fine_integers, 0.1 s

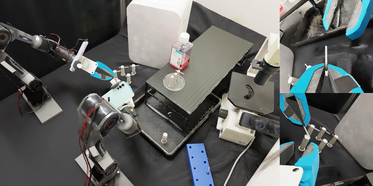R 296 -32 102, 54 79 -31, 81 -38 44, 33. L 309 53 105, 48 -75 -46, -80 -17 -57, 4. Camera -108 -562 904, 44 44 -79, 71 -71 0
29587,-3195,10207,-17452,-15474,-16468,3321,30914,5319,10474,16919,-19199,15395,351

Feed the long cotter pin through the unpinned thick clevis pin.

29856,-1896,8249,-19165,-12988,-15783,3374,29628,7015,9346,18204,-16445,15108,0
